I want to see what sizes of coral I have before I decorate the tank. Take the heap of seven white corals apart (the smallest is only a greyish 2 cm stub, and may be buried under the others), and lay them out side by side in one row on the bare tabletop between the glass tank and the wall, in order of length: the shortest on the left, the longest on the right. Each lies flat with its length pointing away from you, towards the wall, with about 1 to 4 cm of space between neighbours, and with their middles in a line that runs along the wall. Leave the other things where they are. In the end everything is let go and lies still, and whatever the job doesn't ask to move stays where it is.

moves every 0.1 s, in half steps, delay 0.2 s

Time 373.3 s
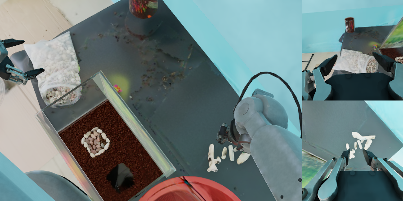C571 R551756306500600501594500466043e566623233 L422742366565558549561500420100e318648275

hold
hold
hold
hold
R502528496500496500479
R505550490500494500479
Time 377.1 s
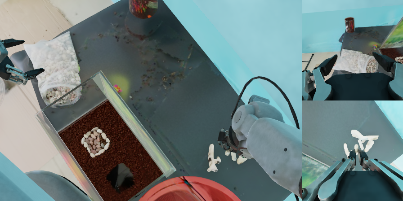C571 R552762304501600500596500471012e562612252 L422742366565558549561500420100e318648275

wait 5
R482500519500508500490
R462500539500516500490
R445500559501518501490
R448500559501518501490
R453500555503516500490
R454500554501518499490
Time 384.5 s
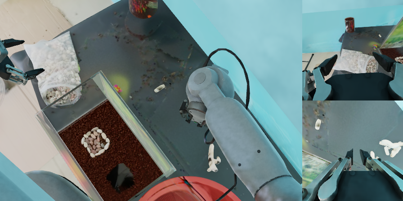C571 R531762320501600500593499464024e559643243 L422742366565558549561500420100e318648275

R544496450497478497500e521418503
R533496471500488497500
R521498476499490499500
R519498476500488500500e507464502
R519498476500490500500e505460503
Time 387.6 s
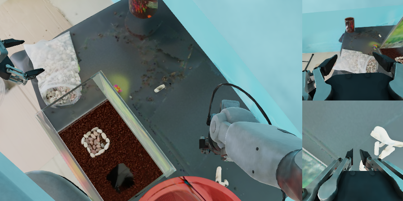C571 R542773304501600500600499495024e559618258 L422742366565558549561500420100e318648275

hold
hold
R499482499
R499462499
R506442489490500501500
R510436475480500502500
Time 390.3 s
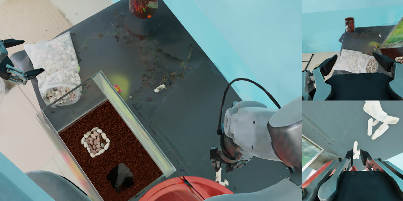C571 R547766290499598480600500495024e550605272 L422742366565558549561500420100e318648275

R500520494
R500516494
R499514496
R500514497
R499514496
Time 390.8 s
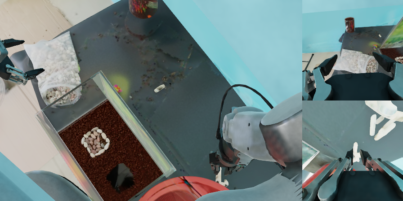C571 R547771289500598480600499495024e550609274 L422742366565558549561500420100e318648275

R499514496
R500508497
hold
hold
hold
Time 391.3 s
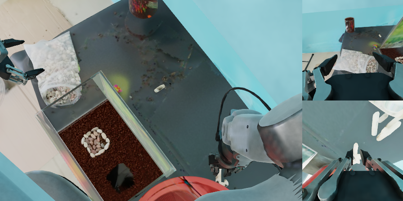C571 R547773288500598480600499495024e550611274 L422742366565558549561500420100e318648275

hold
R499502501499500501476
R499502501499500501476
R500500500500500500485
R501500499500500500485
R501486499500500500485
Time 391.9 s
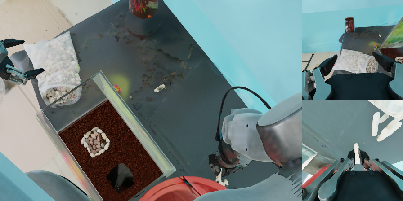C571 R547773288499598479600500495016e549611274 L422742366565558549561500420100e318648275

R501472499
R500446500
R500428500
R500452500
R500484497
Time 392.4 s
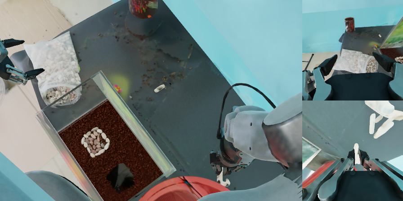C571 R547764288499598479600500495016e550606273 L422742366565558549561500420100e318648275

R499498493
hold
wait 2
R490498519500516500490
R479500540500532500490
R475502557501536499490
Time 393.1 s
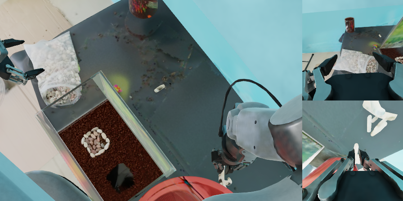C571 R546761289498598479599500490016e550602272 L422742366565558549561500420100e318648275

R475502557501534499490
R475500557500534500490
R474500555500536500490
R475502557501536499490e515532484
R477502555501534499490e532546464
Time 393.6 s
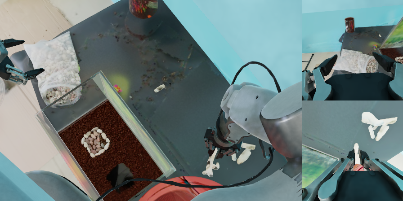C571 R540761302491598481590499457016e550607272 L422742366565558549561500420100e318648275

R470500556503536503490
R467500559503536503490
R461504561504540504490e536646402
R459508563505540506490e507634432
R472506541502524506490
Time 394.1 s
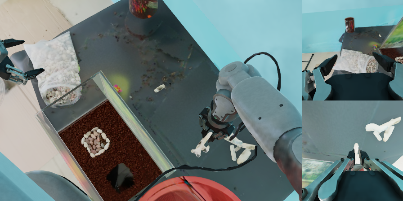C571 R536762315489598483572497431016e557624260 L422742366565558549561500420100e318648275

R484518525501518504490
R492528521501518501490e486554491
R489530515500518500490e485560486
R488520511501514501490
R494516508
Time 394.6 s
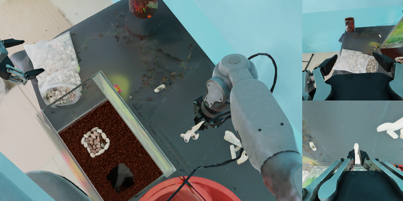C571 R531766321484598488558499418016e556643253 L422742366565558549561500420100e318648275

R500516506
R499516501e485546486
R500516500e484552479
R493516501
R499514501
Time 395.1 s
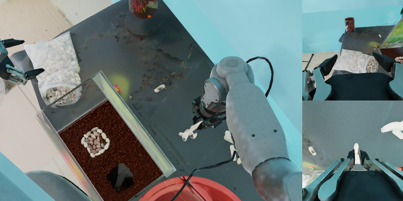C571 R531770322483598489556500417016e554650251 L422742366565558549561500420100e318648275

R497512503
R497508500e486530491
R497504500e488528489
R494502502
hold
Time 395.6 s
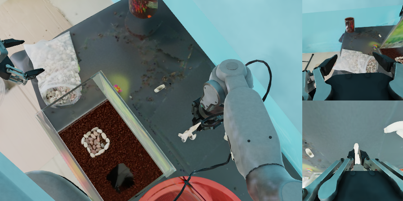C571 R531773322483598489556500417016e552655249 L422742366565558549561500420100e318648275

hold
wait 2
R499500499500500500514
R499500499500500500513
R500500500500500500511
hold
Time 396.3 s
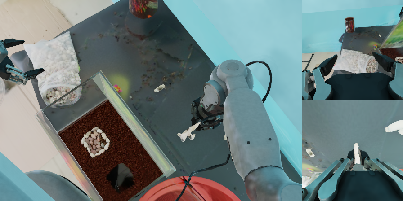C571 R531773323483598489556500417025e552657248 L422742366565558549561500420100e318648275

hold
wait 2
R501476499
R501452499
R502450506500514497500
R502460506500530494500e502514472
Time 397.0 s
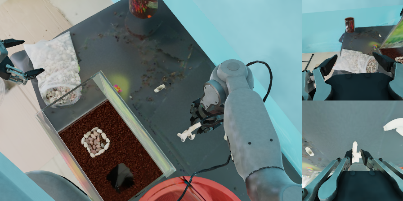C571 R531769322483598488555499417028e552656246 L422742366565558549561500420100e318648275

R507470499500536494500e497526463
R506476498501536499500
R513482497500536497500
R517484495500538494500
R520490493500536494500e492524470
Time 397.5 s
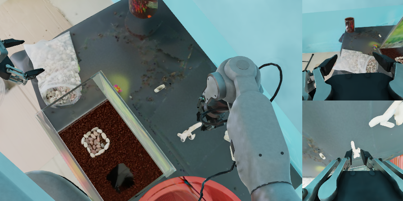C571 R535761322485599493527497404028e554658240 L422742366565558549561500420100e318648275

R522492491499536496500e489530470
R519496491500538497500
R523496493500538494500
R524496494500536494500
R523496496499536496500e488520481
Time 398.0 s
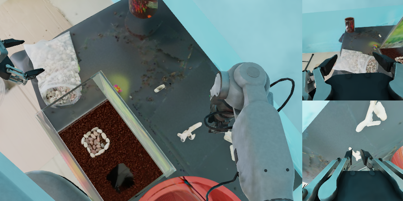C571 R541759319488599496492495400028e553661233 L422742366565558549561500420100e318648275

R524496494499538496500e487524479
R520498493502538496500
R523498493500536494500
R526496493500536494500
R526496493500538494500
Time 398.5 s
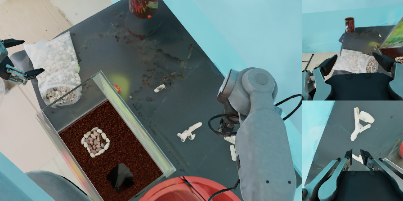C571 R547759318492600499462496408028e551664229 L422742366565558549561500420100e318648275

R527496492500538494500e487520488
R523496493499534496500e484522490
R513498497500528497500
R514500498500522497500
R509500498500512497500
